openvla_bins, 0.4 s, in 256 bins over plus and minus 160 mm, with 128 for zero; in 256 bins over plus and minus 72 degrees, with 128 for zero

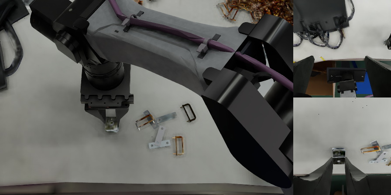R -60 28 706, 3 35 94, 100 1 -3, 20. L -300 -114 470, 2 -10 99, 100 -3 -2, 87. Camera 703, -2 -35 -94

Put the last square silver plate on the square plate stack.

130 129 134 128 128 128 0 128 128 128 128 128 128 255
